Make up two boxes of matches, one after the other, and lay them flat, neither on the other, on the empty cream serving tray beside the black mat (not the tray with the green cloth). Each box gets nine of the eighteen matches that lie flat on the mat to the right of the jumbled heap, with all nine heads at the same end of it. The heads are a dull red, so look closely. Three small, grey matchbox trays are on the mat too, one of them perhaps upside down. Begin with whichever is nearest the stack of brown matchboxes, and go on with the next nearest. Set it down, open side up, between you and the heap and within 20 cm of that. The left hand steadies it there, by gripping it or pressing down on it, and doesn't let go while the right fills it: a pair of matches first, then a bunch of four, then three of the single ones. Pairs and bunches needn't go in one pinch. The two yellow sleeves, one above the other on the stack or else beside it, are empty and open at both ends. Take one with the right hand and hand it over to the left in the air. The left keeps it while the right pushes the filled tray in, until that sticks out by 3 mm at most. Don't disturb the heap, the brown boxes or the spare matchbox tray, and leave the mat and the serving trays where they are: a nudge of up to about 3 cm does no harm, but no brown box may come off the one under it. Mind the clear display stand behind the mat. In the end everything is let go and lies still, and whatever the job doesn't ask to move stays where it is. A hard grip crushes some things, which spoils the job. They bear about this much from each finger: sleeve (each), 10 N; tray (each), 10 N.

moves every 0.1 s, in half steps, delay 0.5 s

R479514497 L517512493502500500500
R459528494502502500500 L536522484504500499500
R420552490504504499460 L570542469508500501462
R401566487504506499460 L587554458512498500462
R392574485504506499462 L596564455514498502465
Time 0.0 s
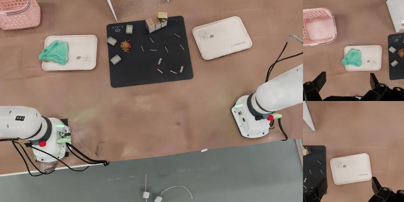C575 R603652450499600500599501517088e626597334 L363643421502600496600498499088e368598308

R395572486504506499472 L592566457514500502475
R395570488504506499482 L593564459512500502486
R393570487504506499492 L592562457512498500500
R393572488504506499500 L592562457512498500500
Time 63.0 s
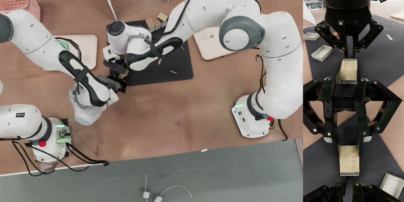C575 R467759366499600496409501542017e572637353 L461756355537550578590500457037e379624343

hold
R500500502496500503530
R501500506493500505530
R501498506487498508526
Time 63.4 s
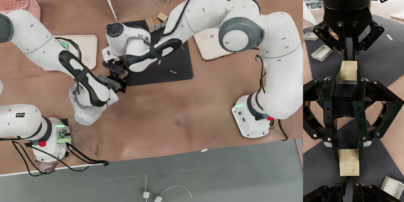C575 R466759365499600496409501542017e572637352 L461756355537550578590500457037e379624343

R503500504483498507517
R494498487481498509508
R488498474479498509500
R487498472483498509500 L500500500500500500513
R491500479487498506500 L500498500500500500513
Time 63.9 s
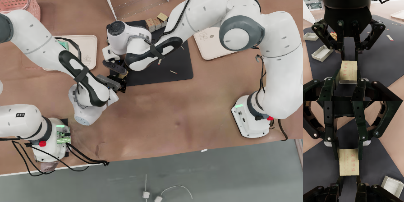C575 R466759365497600493409500542035e573638354 L461756355537550578591500458037e379624343

R494500489494500503500 L497492492500500500511
R497500492 L494486485
R498498498500500500490 L485476472
R498498502500500500490 L480468465
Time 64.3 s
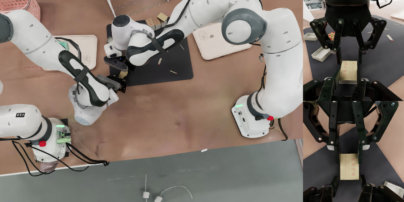C575 R464759362492598480409500541048e575639358 L461756355537550578591500458038e379623342

R501500504500500500492 L481470469
L484478478e479492495
L493492493e481508509
R500500500 L496500499
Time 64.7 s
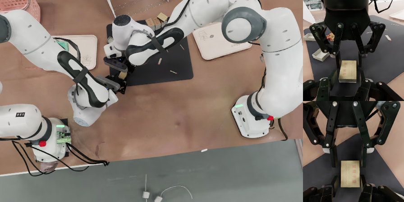C575 R463759359490597476409501541046e576641360 L460754353537550578590500457050e378622341

R502482502
R505464503
R528442510500504500500
R551436514500506500500
